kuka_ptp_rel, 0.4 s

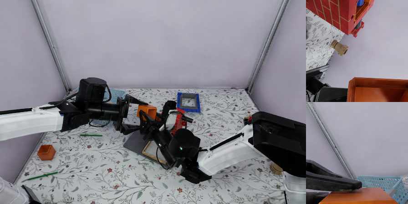R joints 70 116 57 73 39 19, 269 45 246, 85 49 20, 52 -72 -46, 48. L joints -39 82 54 2 34 -103, 266 65 241, 23 -90 -36, 52 -20 83, 85. Camera -184 17 678, 77 1 -64, 1 -100 -1

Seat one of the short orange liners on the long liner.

R: GRIP(34.6)
L: PTP_REL {A1 -0.04, A2 -0.12, A3 -0.49, A4 0.56, A5 -0.07, A6 -0.20}
L: GRIP(85.6)
